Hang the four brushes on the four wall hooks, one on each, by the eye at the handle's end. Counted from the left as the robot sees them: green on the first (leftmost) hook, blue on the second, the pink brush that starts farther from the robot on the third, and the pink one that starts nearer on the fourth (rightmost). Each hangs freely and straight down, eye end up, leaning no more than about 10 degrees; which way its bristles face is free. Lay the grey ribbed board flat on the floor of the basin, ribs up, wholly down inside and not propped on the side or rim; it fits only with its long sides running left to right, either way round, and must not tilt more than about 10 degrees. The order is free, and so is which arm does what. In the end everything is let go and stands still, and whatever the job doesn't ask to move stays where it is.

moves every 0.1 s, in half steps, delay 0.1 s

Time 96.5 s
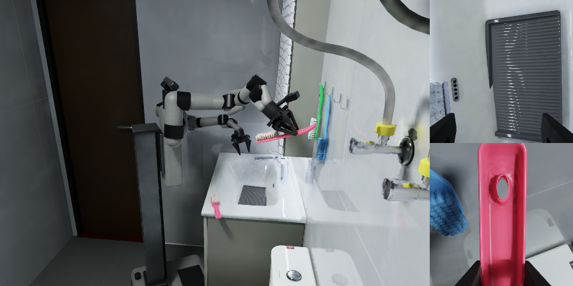C520 R571584517574559468456506410025e516580614 L542673684522583450411538524054e445640741

R518374466488468481490 L500492500
R516376465488470481490 L500494500
R510394472489476483490 L500494500
R506412477492480487490 L500492500
R507440486495486490490e466454465 L500492500
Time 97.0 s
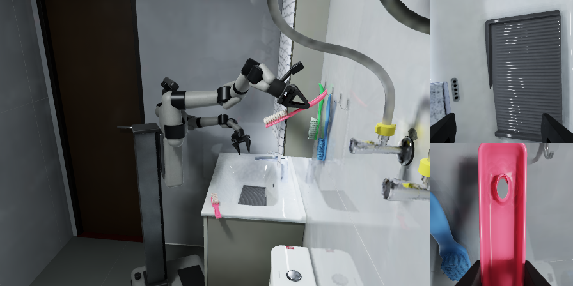C520 R576560510587546482479501402025e511570599 L542673684522583450411538524054e446640741

R505456493496490492490e471460479 L500494500
R498472495 L500494500
R497482497 L500492500
R499490497 L500492500
R499490497 L500494500
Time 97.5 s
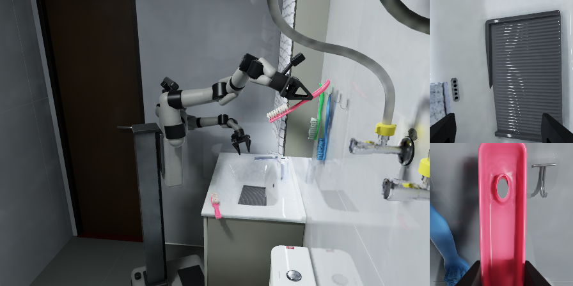C520 R577553509590541488487500401025e506565593 L542673684522583450411538524054e446640741

R499490497 L500494500
R499490497 L500492500
R499490497 L500492500
R500490500 L500494500
R500490500 L500494500
R500492500 L500494500
R500492500 L500492500
R500492500 L500492500
R500494500 L500494500
R500494500 L500494500
R500492500 L500492500
R502494501 L500492500
R500494500 L500492500
R500494500 L500494500
R500494500 L500494500
R502494501 L500492500
R503498491 L500492500
R503502480498500499490 L500494500
R504510470496502501490 L500494500
R507516467495502502490 L500492500
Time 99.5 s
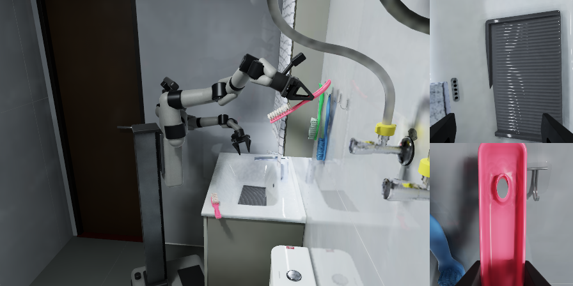C520 R577552506590541487486498401025e506565592 L542673684522583450411538524054e446640741

R512520470496500499490e492496480 L500492500
R512518472497500497490e494496485 L500494500
R509510480498500495490 L500494500
R509504486496500492490 L500492500
R510508491 L500492500
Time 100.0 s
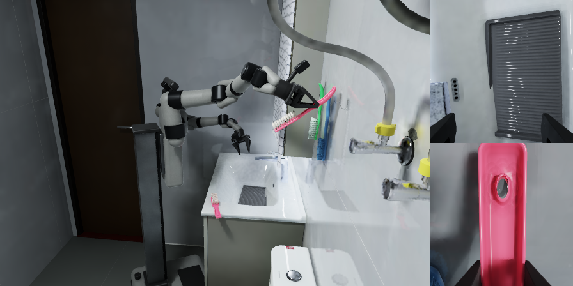C520 R580557501591539485486495401025e505566588 L542673684522583450411538524054e446640741

R508508494501500496490 L500494500
R507500498 L500494500
R505500498499500496490 L500492500
R503498499 L500492500
L500494500
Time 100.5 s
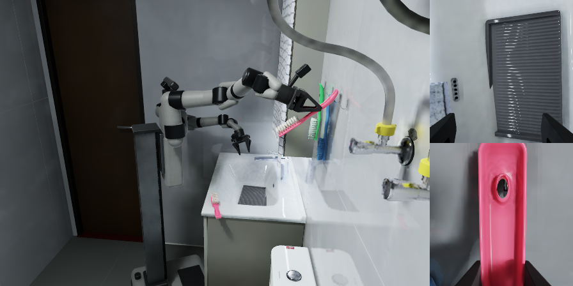C520 R582560499593535486486495401025e506568588 L542673684522583450411538524054e446640741

R502494501 L500494500
R502492501 L500492500
R500492500 L500492500
R500494500 L500494500
R500494500 L500494500
R500494500 L500492500
R502494501 L500492500
R500492500 L500494500
R500492500 L500494500
R500494500 L500492500
R500494500 L500492500
R504494499 L500492500
R508494496 L500494500
R506496496499500497490 L500494500
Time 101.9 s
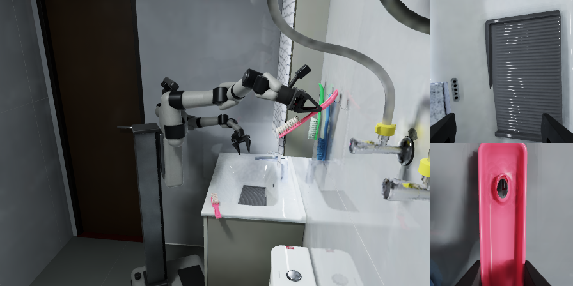C520 R582560499593534485486495401025e507568588 L542673684522583450411538524054e446640741

R503498497 L500494500
R503500497499500496490 L500494500
R504498499 L500492500
R504498499 L500492500
R506496500499500497490 L500492500
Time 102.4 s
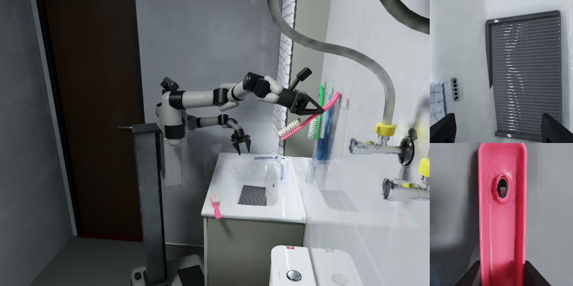C520 R584561499594532486487495401025e507569588 L542673684522583450411538524054e446640741

R506498500 L500494500
R506500500499500497490 L500494500
R507498498499500496490 L500494500
R507500498 L500492500
R509506499499500491490 L500492500
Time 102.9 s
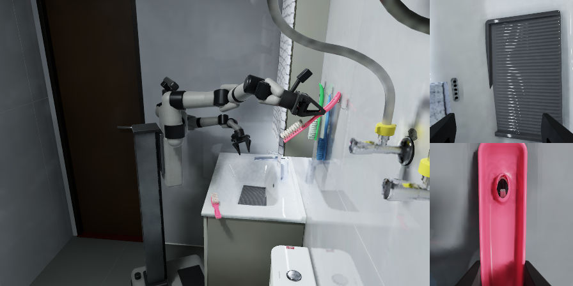C520 R585562498595529486487495401025e508570588 L543673684522583450411538524054e446640741

R510508497498500487490 L500492500
R515512501498500482490 L500494500
R516506501497498478490 L500494500
R518508502496498475490 L500494500
R517508500495498473490 L500492500
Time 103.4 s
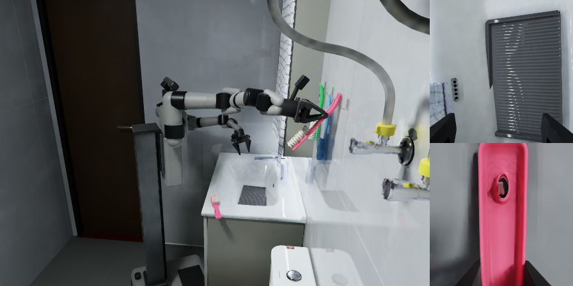C520 R588564498598513486487495401025e510574590 L543673684522583450411538524054e446640741

R517506500495500471490 L500492500
R515504499497500473490 L500492500
R517504500497498473490 L500494500
R516504497497498472490 L500494500
R518504498497498472490 L500494500
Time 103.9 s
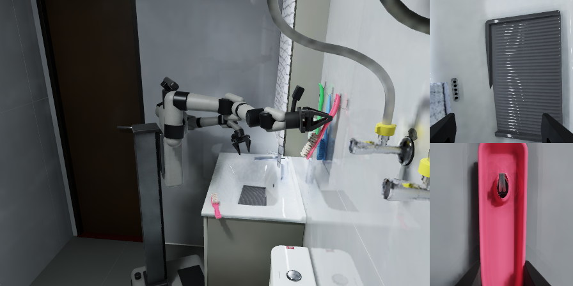C520 R591566497598486487487495401025e513580590 L543673684522583450411538524054e446640741

R516502497495500473490 L500492500
R511500498496500486490 L500492500
R505500498 L500494500
L500494500
L500492500
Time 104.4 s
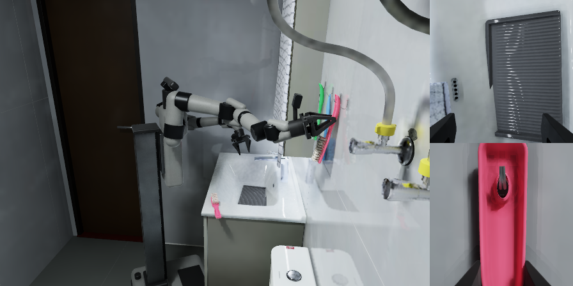C520 R594567497595470488486495401025e513584588 L543673684522583450411538524054e446640741

L500492500
L500492500
L500494500
L500494500
L500492500
L500492500
L500494500
L500494500
L500492500
R502496501500500500514 L500492500
R502496501500500500514 L500494500
R500496500500500500513 L500494500
R497486501 L500494500
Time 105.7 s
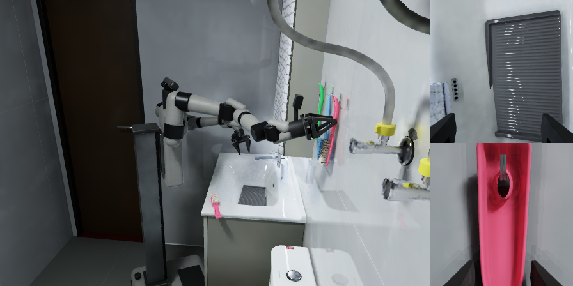C520 R594568497595472488486495401036e513585588 L543673684522583450411538524054e446640741

R497484501 L500492500
R497486501 L500492500
R497486501 L500494500
R493488502 L500494500
R486492504 L500492500
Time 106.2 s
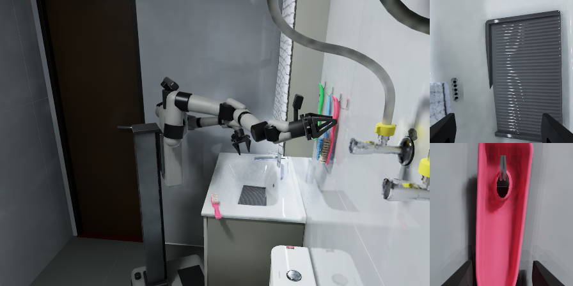C520 R594568497595472488486495401037e513584588 L543673684522583450411538524054e446640741

R466492505 L500492500
R456492510 L500494500
R447492511501498504500 L500494500
R445492513501498509500e507492528 L500492500
R442496508502498518500e507492523 L500492500
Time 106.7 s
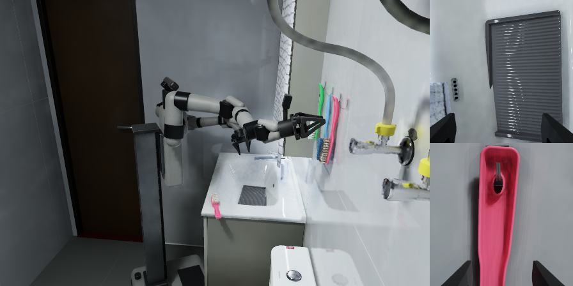C520 R584568497595473487486496401037e514582593 L543673684522583450411538524054e446640741

R447500507502498526500 L500494500
R447512505509500535500 L500494500
R443510506512502540500 L500492500
R440514509518506540500 L500492500
R438522513522510539500 L500494500
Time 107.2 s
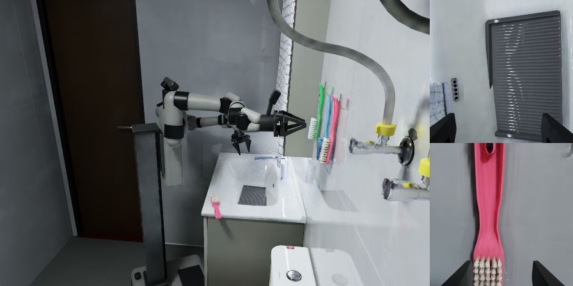C520 R569572498599502484484499401037e514579598 L543673684522583450411538524054e446640741

R442526520524516536500 L500494500
R445526523524520534500e487458542 L500492500
R450530529526524530505e487458550 L500492500
R451526532522528527505 L500494500
R454532535521534526500 L500494500
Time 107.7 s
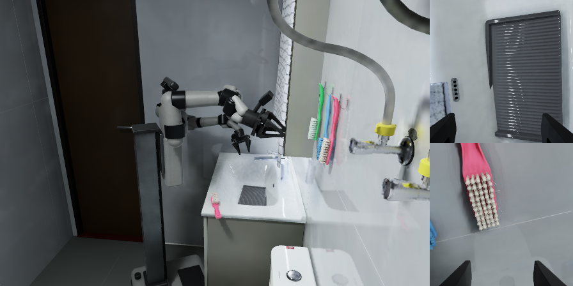C520 R554581502589536472465513407040e512573607 L543673684522583450411538524054e446640741

R460538541519536526500 L500492500
R465542547515536524500 L500492500
R465546547513538524500 L500494500
R464556549511540523500e512538563 L500494500
R465562551509540524500e512546563 L500492500
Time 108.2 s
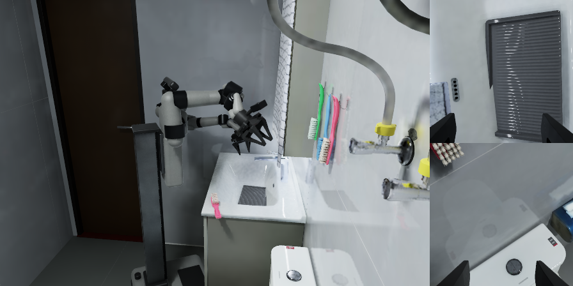C520 R543594512566558452433516427041e513576621 L543673684522583450411538524054e446640741

R465572553507540523500 L500492500
R466576554507538522500 L500494500
R473566548505532517500 L500494500
R476558538504526514500 L500492500
R485538526503518510500 L500494500
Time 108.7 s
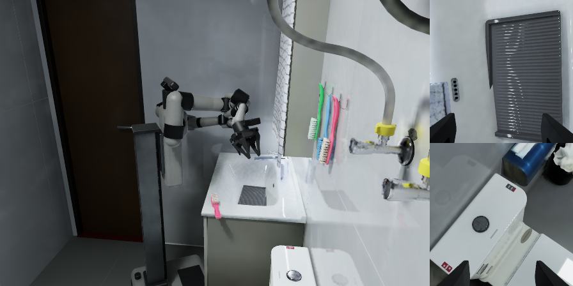C520 R534612523535571439411505454041e514589634 L543673684522583450411538524054e446640741

R490522516502510505500 L500494500
R498502506e497496508 L500492500
R499494502 L500492500
R502492501 L500494500
R504490501 L500494500
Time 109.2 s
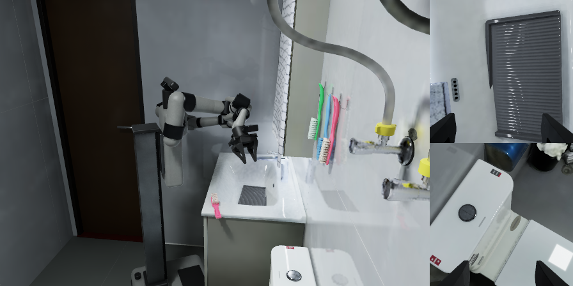C520 R531618526528573438408502461041e514593637 L543673684522583450411538524054e446640741

R502490501 L500492500
R502490501 L500492500
R503492499 L500494500
R501492498 L500494500
R500492500 L500492500
R498492499 L500492500
R500492500 L500492500
R500492500 L500494500
R500492500 L500494500
R500494500 L500494500
R500494500 L500492500
R500494500 L500492500
R500492500 L500494500 B501504505
R500492500 L500494500 B501509510
R500494500 L500492500 B501514514
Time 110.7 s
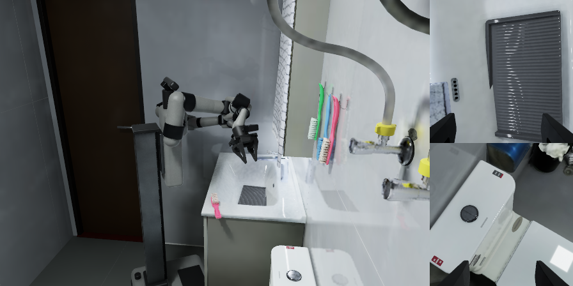C520 R532618526529573438408503460041e514593638 L542673684522583450411538524054e445640742

R500494500 L500492500 B500518515
R500494500 L500494500 B500520516
R500492500 L500494500 B499520516
R500492500 L500492500 B500520516
R500494500 L500492500 B500520516
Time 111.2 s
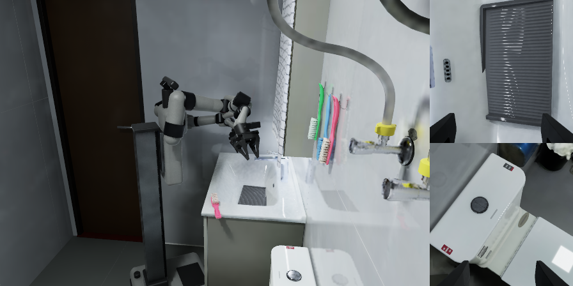C520 R535618535531573439410503457041e513593645 L540673693524583451410538521054e441640746

R500494500 L500494500 B500519516
R500494500 L500494500 B500519516
R500494500 L500492500 B499519516
R500492500 L500492500 B499519516
R500492500 L500494500 B499520516
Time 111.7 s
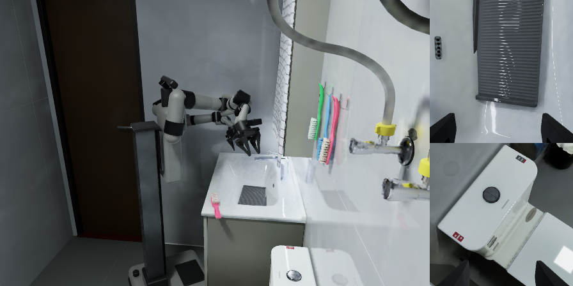C520 R538618546534573441412503453041e511593655 L535673704527583452409538516054e434640753

R500494500 L500494500 B500520516
R500494500 L500492500 B500520516
R500492500 L500494500 B500520516
R500492500 L500494500 B500519515
R500494500 L500494500 B499519516
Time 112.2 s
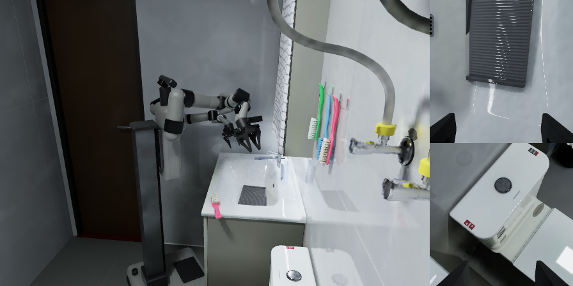C520 R540618557537573442414503449041e508593665 L530673714529583453409538513054e427640759

R500494500 L500492500 B499519516
R500492500 L500492500 B499520516
R500492500 L500494500 B500520516
R500494500 L500494500 B500520516
R500494500 L500492500 B500520516
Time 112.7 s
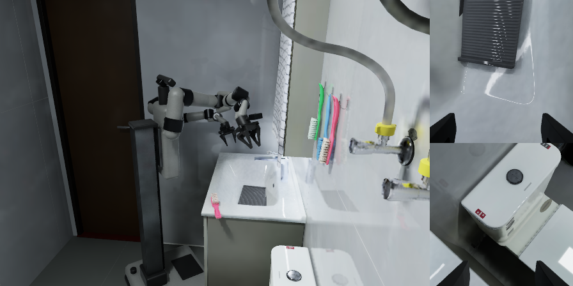C520 R541618567539573444416503445041e505593674 L525673724531583454408538509054e420640764

R500492500 L500492500 B500519516
R500492500 L500494500 B500519516
R500494500 L500494500 B500519516
R500494500 L500492500 B500520516
R500492500 L500492500 B500520515
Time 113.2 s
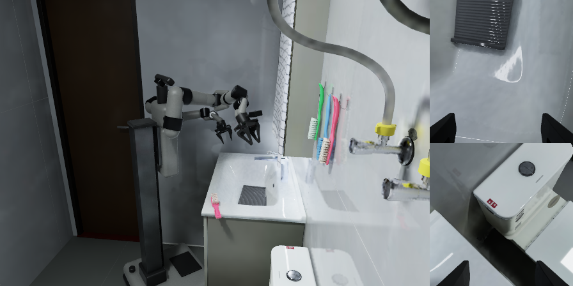C520 R543618578541573445419503442041e502593682 L520673734533583456408538505054e413640769

R500492500 L500494500 B500520515
R500494500 L500494500 B500515511
R500494500 L500492500 B500510506
R500492500 L500492500
R500494500 L500494500
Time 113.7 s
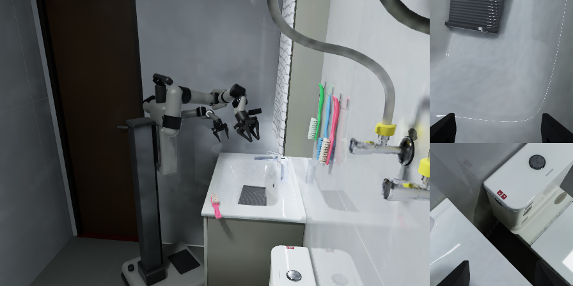C520 R543618586543573447421503439041e499593690 L515673742534583457408538502054e407640774

R500494500 L500494500
R500492500 L500492500
R491506506501506503500 L500492500
R482520510499512504500 L500494500
R465556517502524508500 L500494500
R452586521504534512500 L500492500
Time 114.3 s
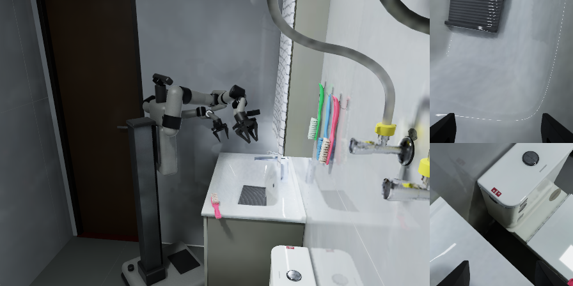C520 R541621587539573444417501445041e499598691 L515673742534583457408538501054e407640774

R443606518506538516500 L500492500
R441608509507536519500 L500494500
R438608500505528518500 L500494500
R437606494503522517500e483560501 L500494500
R432606494504518512500e475534510 L500492500
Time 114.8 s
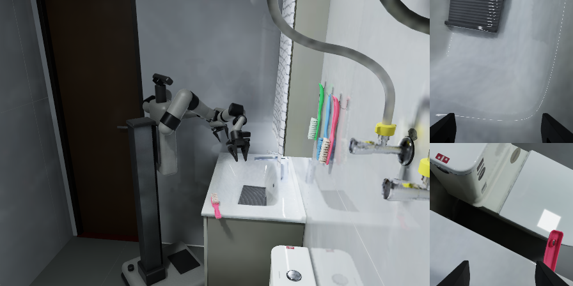C520 R527648590512579440405492470041e498621691 L515673742534583457408538501054e407640774

R440600497503514507500 L500492500
R444596494500512500500 L500494500
R436602492501512498500 L500494500
R438598493502514494500e476506508 L500492500
R445594493501514491500e485496505 L500492500
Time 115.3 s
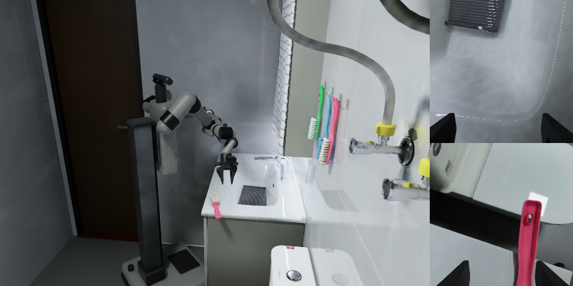C520 R510675588502581441402491484041e491631693 L515673742534583457408538501054e407640774

R465580499505512489500 L500494500
R474564495506510487500 L500494500
R476536489504510491500 L500494500
R481520490502506494500 L500492500
R497504493 L500492500
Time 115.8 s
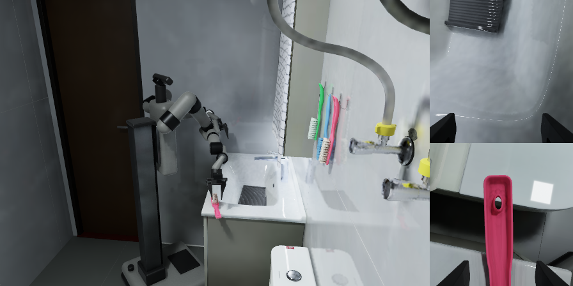C520 R500693586502583444400498494041e489633692 L515673742534583457408538502054e407640774

R504498498 L500492500
R504496498 L500494500
R506494499 L500494500
R504494498 L500494500
R504494498 L500492500
R503494499 L500492500
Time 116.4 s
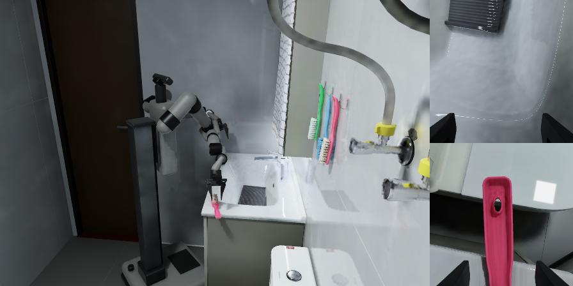C520 R500694586503583444400500494041e489634691 L515673742534583457408538502054e407640774

R503494499 L500494500
R500494500 L500494500
R500494500 L500492500
R500494500 L500492500
R500494500 L500494500
R500494500 L500494500
R499516497500498500500 L500492500
R499540494 L500492500
R495552497502496501500 L500494500
R494546494499496502500 L500494500
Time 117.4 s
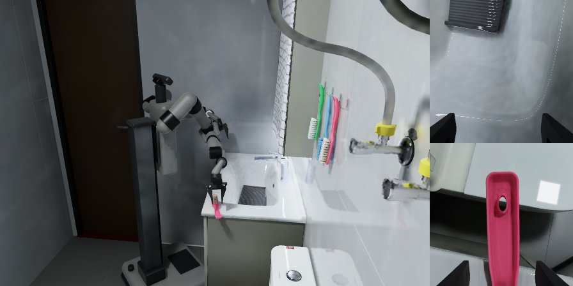C520 R501700585505583444400501492041e489636690 L515673742534583457408538502054e407640774

R499538494e484528492 L500494500
R498534499e483526493 L500492500
R494522501 L500492500
R495514504 L500494500
R499502502502500501460 L500494500
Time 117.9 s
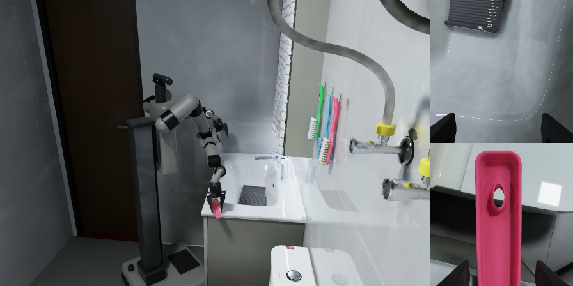C520 R501710584506582444400501491041e486642688 L515673742534583457408538502054e407640774

R499496502501500503460 L500494500
R499494502501500503474 L500492500
R501494503502500501476 L500492500
R501494503502500501476 L500494500
R500492500501500503476 L500494500
R500492500 L500494500
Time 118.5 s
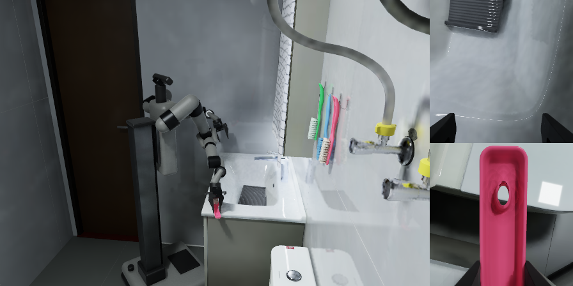C520 R501710584506583444400501491026e486643688 L515673742534583457408538502054e407640774

R499494502 L500492500
R499494502 L500492500
R499494502 L500494500
R499494502 L500494500
R499494502 L500492500
R500492500 L500492500
R500492500 L500494500
R500494500 L500494500
R500492500 L500492500
R500492500 L500492500
R500492500 L500494500
R500492500 L500494500
R500488500 L500492500
R499482502 L500492500
R499468504 L500494500
R499454504 L500494500
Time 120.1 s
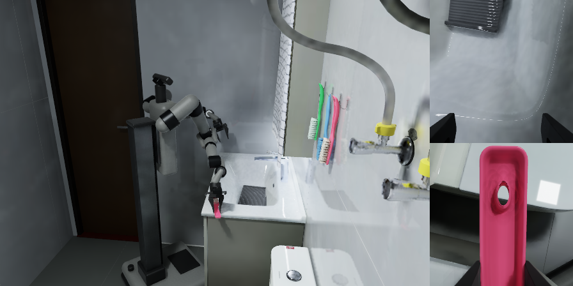C520 R500710585505583444400500491026e486642689 L515673742534583457408538502054e407640774

R509442504498498496490 L500492500
R516436508e495482516 L500492500
R532430509498492496490e497480515 L500494500
R542426506495488497490 L500494500
R553420504495484497490 L500492500
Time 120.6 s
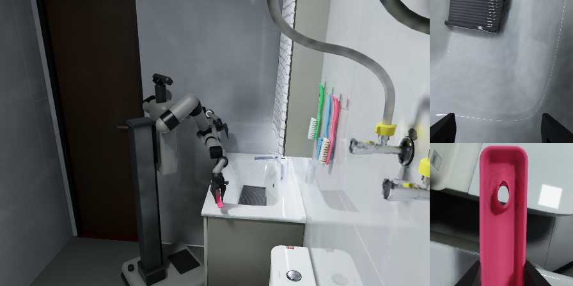C520 R504696586507582443401500488026e486639691 L515673742534583457408538502054e407640774

R572412504494480491490 L500492500
R577408503494478491490 L500494500
R573408502493478493490e521462504 L500494500
R573404498492478490490e525456502 L500494500
R576398497492478487490 L500494500
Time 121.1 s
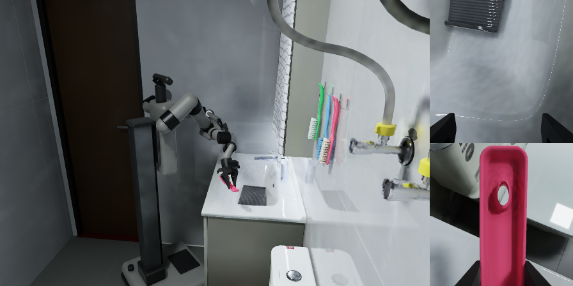C520 R520676587520578441405502470026e489635693 L515673742534583457408538502054e407640774

R579394499491476485490 L500492500
R567398501492478487490 L500492500
R564398501493476486490e524446499 L500494500
R568394502494474484490e524436499 L500494500
R573394502494472484490 L500494500
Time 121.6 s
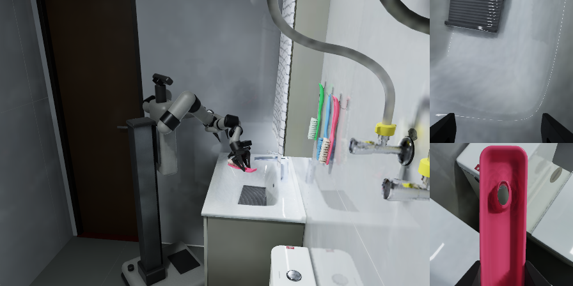C520 R537653587539571442413508451026e495627693 L515673742534583457408538502054e407640774

R573394505492472483490 L500492500
R557412504493476486490 L500492500
R550426504495478489490 L500494500
R534448503497484493490 L500494500
R525458502497490493490 L500492500
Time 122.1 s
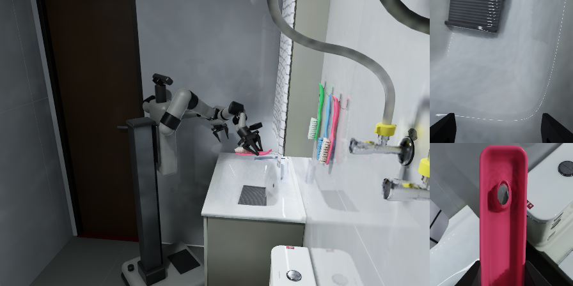C520 R551634589557564448425513435026e499616692 L515673742534583457408538502054e407640774

R513476502499496497490 L500492500
R509486501 L500494500
R504488501 L500494500
R504490501 L500492500
R504490501 L500492500
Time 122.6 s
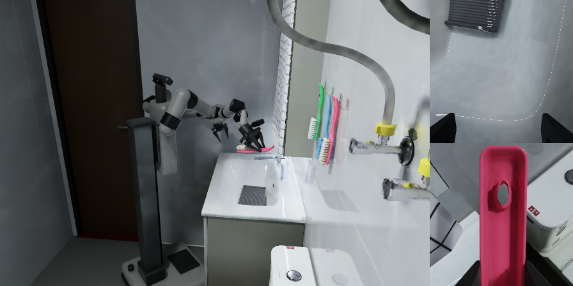C520 R553631589558563449427513433026e500614691 L515673742534583457408538502054e407640774

R503490499 L500494500
R503490499 L500494500
R502492501 L500492500
R502494501 L500494500
R500494500 L500494500
R500494500 L500492500
R500494500 L500492500
R500494500 L500494500
R500494500 L500494500
R500492500 L500492500
R500492500 L500492500
R500492500 L500494500
R500494500 L500494500 B498496496
R500494500 L500492500 B497491491
R500494500 L500492500 B495486487
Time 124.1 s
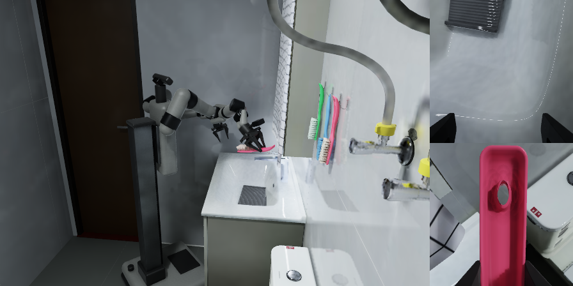C520 R553630588559563449428514432026e500614690 L515673742534583457408538502054e407640773

R500492500 L500494500 B495483485
R500492500 L500494500 B495481484
R500494500 L500494500 B495481484
R500494500 L500494500 B495481484
R500492500 L500492500 B495481484
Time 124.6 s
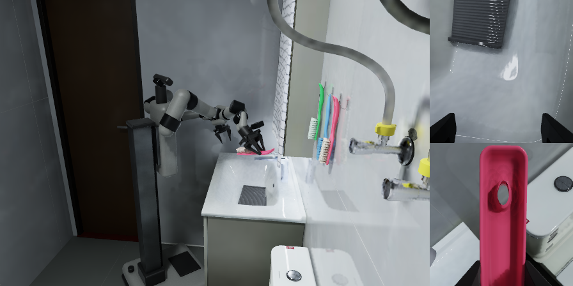C520 R551630579557563447425514435026e501614683 L518673734533583455408538505054e411640769

R500492500 L500492500 B495481484
R500492500 L500494500 B495481485
R500494500 L500494500 B495481485
R500494500 L500492500 B495481485
R500492500 L500492500 B496481484
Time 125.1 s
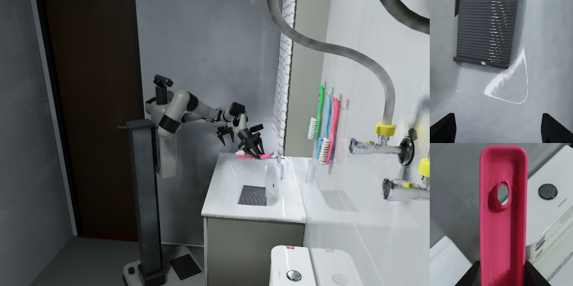C520 R549630567555563445422514439026e503614673 L523673722530583454408538509054e417640763

R500492500 L500494500 B496481484
R500494500 L500494500 B496481484
R500494500 L500492500 B495481484
R500494500 L500494500 B495481485
R500494500 L500494500 B495481485
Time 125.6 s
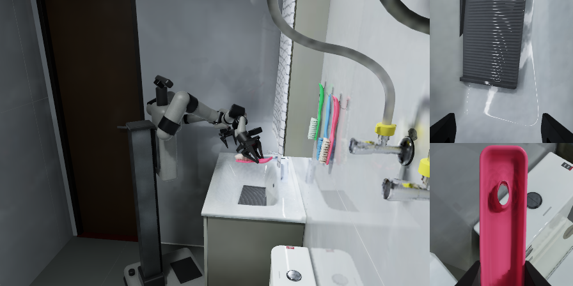C520 R546630555552563443420514442026e505614663 L526673712528583453409538513054e423640757

R500494500 L500494500 B495481485
R500492500 L500492500 B495481484
R500492500 L500492500 B496481484
R500494500 L500492500 B496481484
R500494500 L500494500 B496481484
